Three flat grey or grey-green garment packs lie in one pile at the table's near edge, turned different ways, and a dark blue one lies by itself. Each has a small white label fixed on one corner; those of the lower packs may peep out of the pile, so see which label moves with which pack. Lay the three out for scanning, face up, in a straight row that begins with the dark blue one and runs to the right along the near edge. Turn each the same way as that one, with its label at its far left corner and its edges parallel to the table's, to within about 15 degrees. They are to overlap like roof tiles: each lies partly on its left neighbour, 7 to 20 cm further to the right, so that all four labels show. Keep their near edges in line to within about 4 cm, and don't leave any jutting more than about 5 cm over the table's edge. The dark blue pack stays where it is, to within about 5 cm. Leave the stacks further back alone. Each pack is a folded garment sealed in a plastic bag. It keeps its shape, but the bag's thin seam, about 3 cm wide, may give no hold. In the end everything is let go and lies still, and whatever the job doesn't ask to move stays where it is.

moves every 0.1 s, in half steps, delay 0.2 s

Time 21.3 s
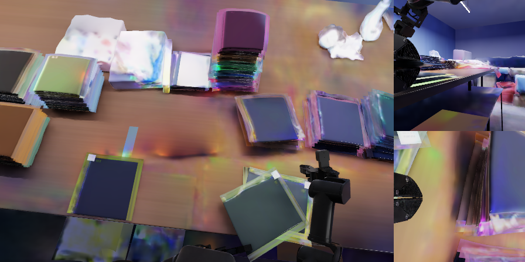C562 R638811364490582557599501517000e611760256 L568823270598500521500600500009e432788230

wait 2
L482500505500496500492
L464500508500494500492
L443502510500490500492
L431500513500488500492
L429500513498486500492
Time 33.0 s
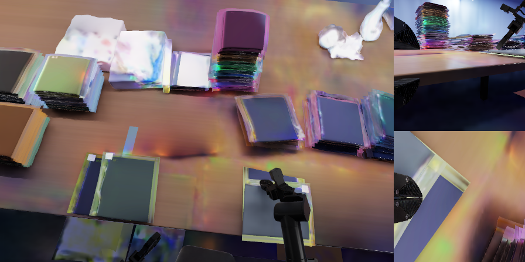C562 R590832348474581553589499545000e599778235 L462831284563518576491598485045e383747215

R492508466 L549502491502510498500
R494508464500498502500 L549500491502510498500
R493508458 L563502488502512498500
R493508452500500502500 L575500487502514496500
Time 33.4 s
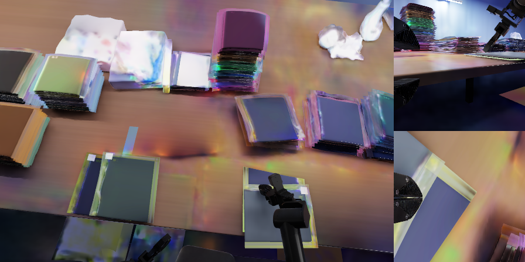C562 R588832342473580553589499546000e599779229 L474831282569515570491599487045e386752214

R496508466 L551502490500510498500
R496498478 L549502491502510498500
R495486484500500502500 L563502486502514498500
R495478488 L573502485502514496500
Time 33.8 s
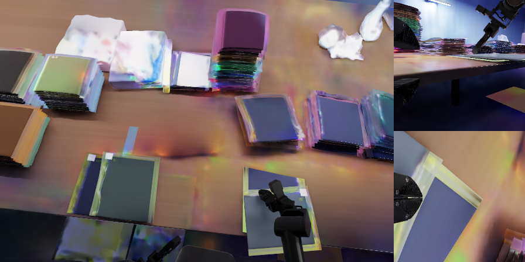C562 R587832336472580554589500546000e598780222 L487831280575513564492599489045e390758213

R500482494 L550500493502510498500
R510468503 L551500490500510498500
R521454507 L563502488502512498500
R529440516 L575500485502514496500
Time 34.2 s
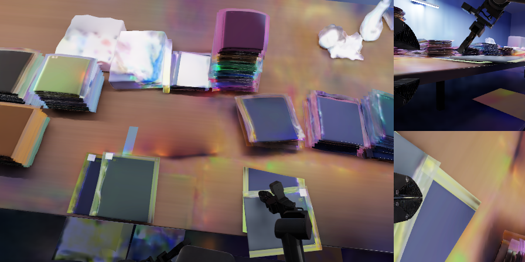C562 R586828333471579553589501546000e599779221 L499832278581511558493599491045e394763214

R521456513 L549502491502510498500
R519466511 L549500491502510498500
R517470507 L563504486502514498500
R523466508 L575500485502516496500
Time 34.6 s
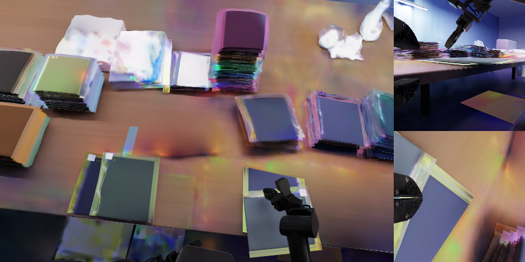C562 R590820335471580553589501547000e604776224 L512832275586509550494600493045e400770216

R517474507 L549500491502510498500
R508486505 L549500491502510498500
R502496502 L563504486502512498500
R500498502 L575500487502514498500
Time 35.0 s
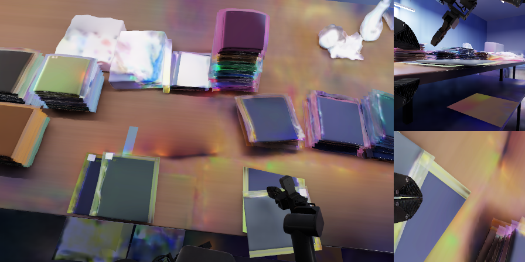C562 R593815336471579554589501546000e606775225 L524832273590506543495600495045e406775218

L551502488500510498500
L549500491502510498500
L563504486502514498500
L575500487502516498500
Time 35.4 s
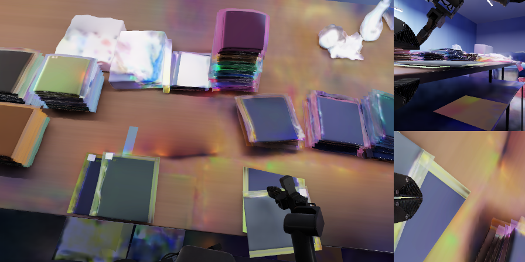C562 R593815336471579554589501546000e606775225 L535832271593504536497600497045e412779221

L549502491502510498500
L543500491502510498500
L545504487502510500500
L545498491502508498500
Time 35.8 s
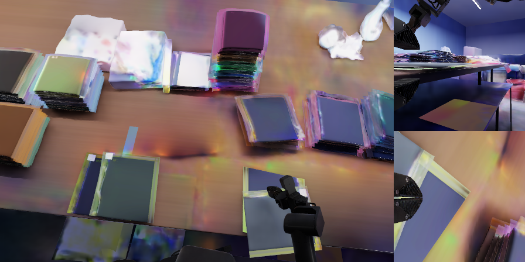C562 R594815336472579554589500546000e606775225 L548833269596502527498600498045e421784225

L537502489500508498500
L530502492502508500500e517508521
L522500495
L518502495500504500500
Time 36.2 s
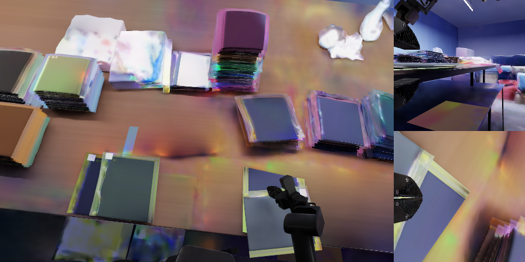C562 R594815336472579554589500546000e606775225 L555832268597501523499600499045e425786228

L516502493
L514502495500504500500
L514502493
L512500495
